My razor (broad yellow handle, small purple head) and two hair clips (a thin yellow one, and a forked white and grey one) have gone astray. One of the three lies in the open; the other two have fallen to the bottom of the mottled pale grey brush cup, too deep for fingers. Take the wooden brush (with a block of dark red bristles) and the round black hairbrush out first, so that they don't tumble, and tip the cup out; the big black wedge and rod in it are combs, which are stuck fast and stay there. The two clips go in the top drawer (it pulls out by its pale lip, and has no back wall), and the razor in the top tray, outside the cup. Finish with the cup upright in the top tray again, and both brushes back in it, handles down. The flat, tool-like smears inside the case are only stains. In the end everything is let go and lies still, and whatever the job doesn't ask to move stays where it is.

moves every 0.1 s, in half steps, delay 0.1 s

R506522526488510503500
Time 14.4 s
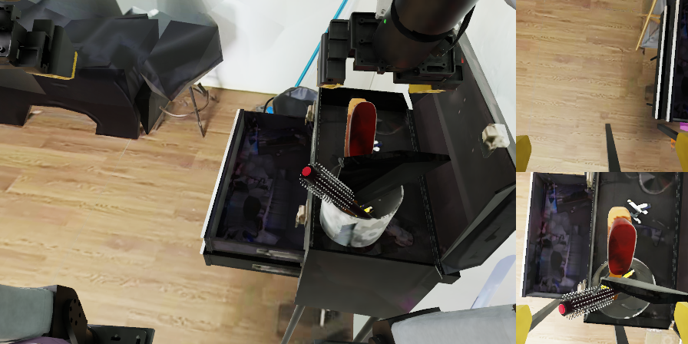C551 R538562338502588547600501494093 L427560343502588547600500495093

R514544552474518506500
R524570592464528512493
R534584611461534516493
R541590615466534518493
R543590614472530516500
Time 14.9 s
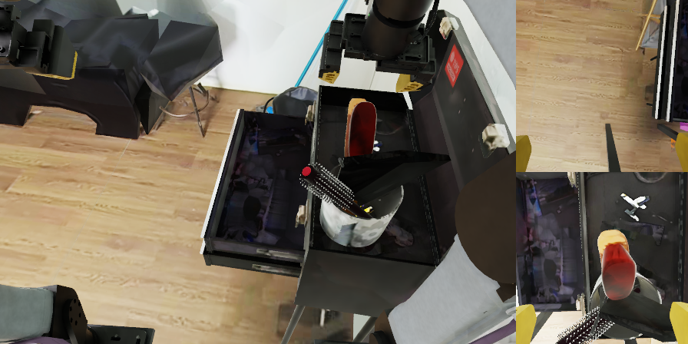C551 R542574355504595531598502480087 L427560343502588547600500495093

R551592607477520507494
R558598604480510499500
R563612589479492485500
R569622582476476471500
R559632561474446478500
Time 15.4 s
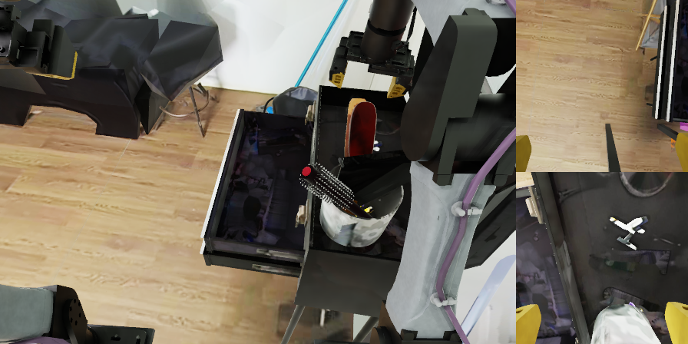C551 R553596378505599515596499471081 L427560343502588547600500495093

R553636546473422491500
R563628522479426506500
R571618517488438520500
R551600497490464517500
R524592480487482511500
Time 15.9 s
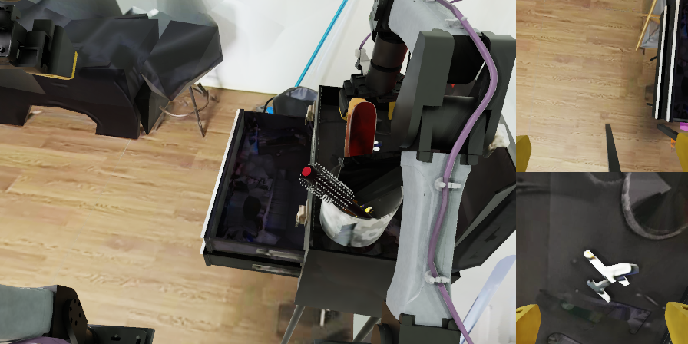C551 R565621386504600505600496505081 L427560343502588547600500495093

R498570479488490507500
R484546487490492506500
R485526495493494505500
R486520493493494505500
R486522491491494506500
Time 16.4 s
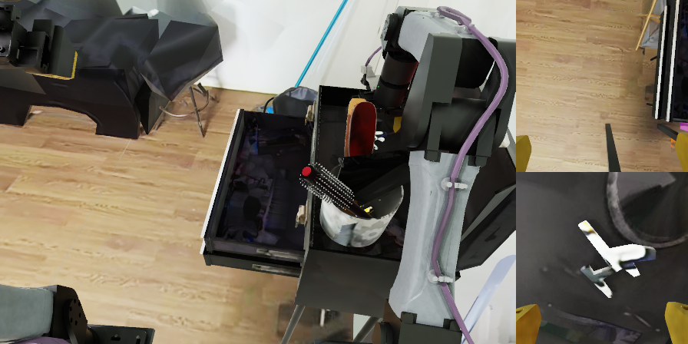C551 R568628385502600503600497508081 L427560343502588547600500495093

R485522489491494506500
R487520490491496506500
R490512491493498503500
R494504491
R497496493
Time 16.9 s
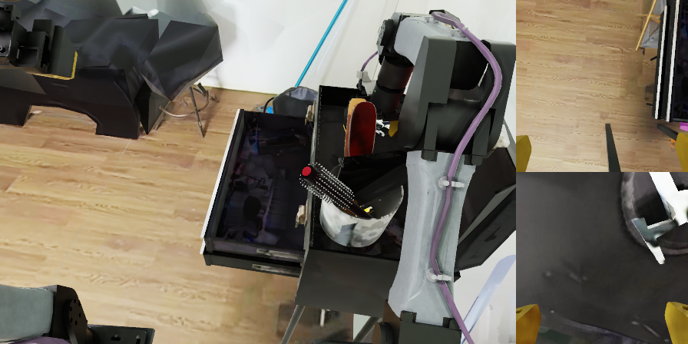C551 R567632384500600500599500511081 L427560343502588547600500495093

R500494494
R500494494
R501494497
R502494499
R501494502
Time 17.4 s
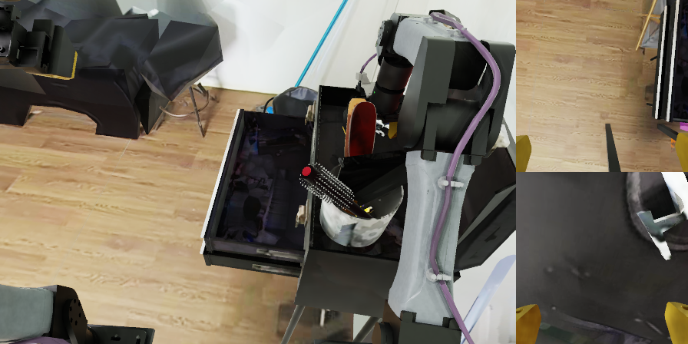C551 R566632383500600498599500511081 L427560343502588547600500495093

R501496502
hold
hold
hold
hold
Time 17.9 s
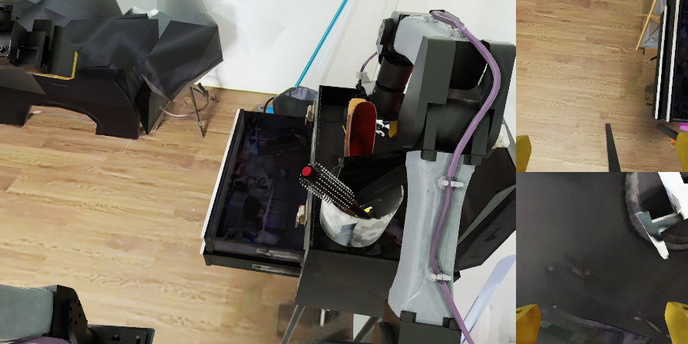C551 R566631383500600499599500511081 L427560343502588547600500495093

R515492522515524479500
R530484544531548458500
R528474560547566449500
R525454569558576447500
R535436583574582458500
R546428594584586469500
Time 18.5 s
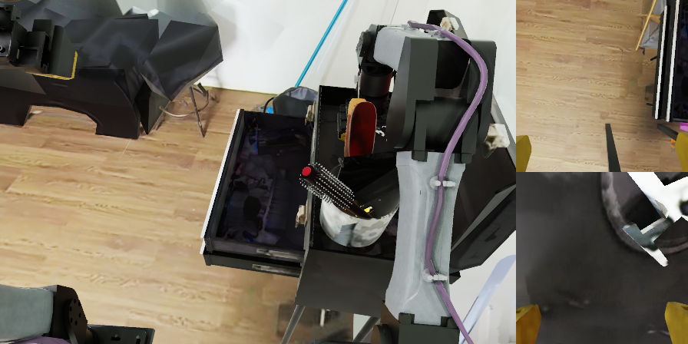C551 R566635387519598505597482485081 L427560343502588547600500495093

R556442598585580488505
R559458599584572501505
R559470571567554506500
R562472542550542506500
R552464527536530503500
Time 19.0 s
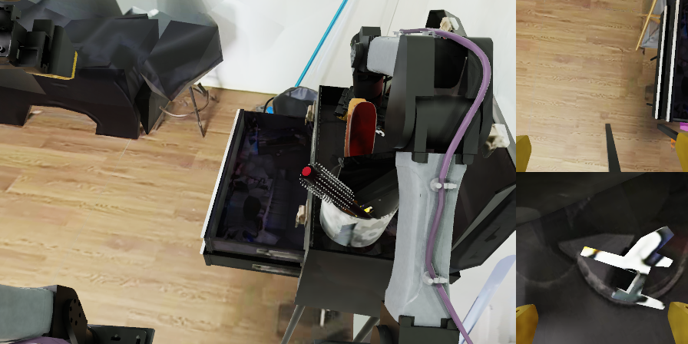C551 R570636398529592527583490445085 L427560343502588547600500495093

R538454526530520501500
R525450525525512499500
R520452522523508497500
R519452520521508498500
R518452519520506496500
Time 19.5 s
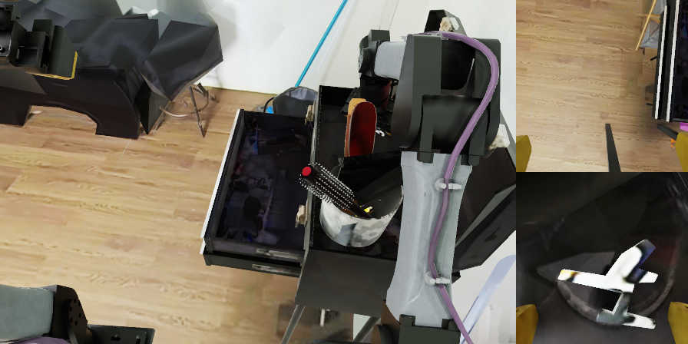C551 R573637399529591530579495438085 L427560343502588547600500495093

R518456519518506497500
R517464515516504496500
R513480510509504496500
R505498502
R502508499
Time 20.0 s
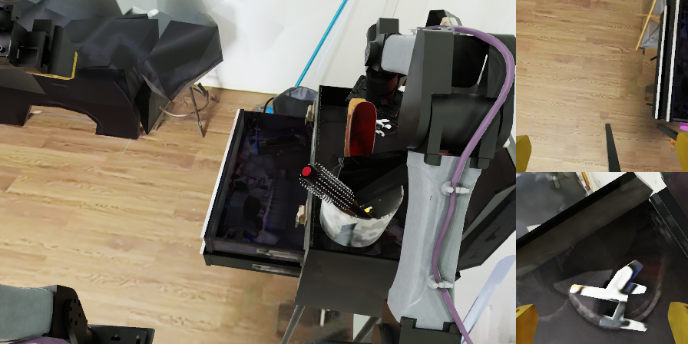C551 R575630402531587538577501436085 L427560343502588547600500495093

R501508497
R501508497
R501510497
R501508497
R499508498
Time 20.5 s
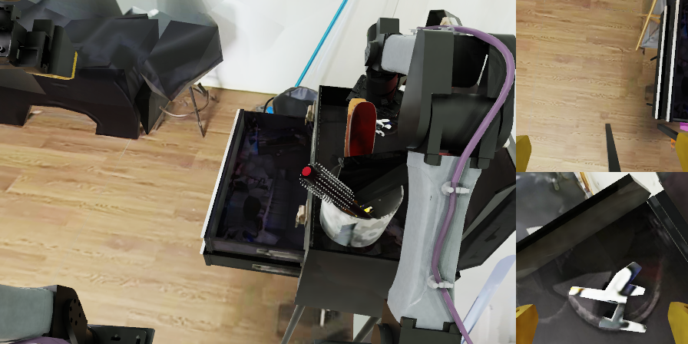C551 R575630402531587538577500436085 L427560343502588547600500495093

R499508498
R497508499
R499510498
R502526506500498500500
R507544512503498501500
R505556513
R505572507498498501500
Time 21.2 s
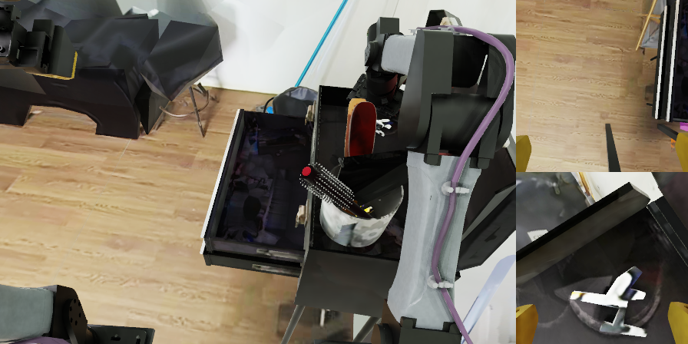C551 R576629403532586539576501435085 L427560343502588547600500495093

R505574496493498503500
R503568492493498503500
R503550492
R504538494
R503532497
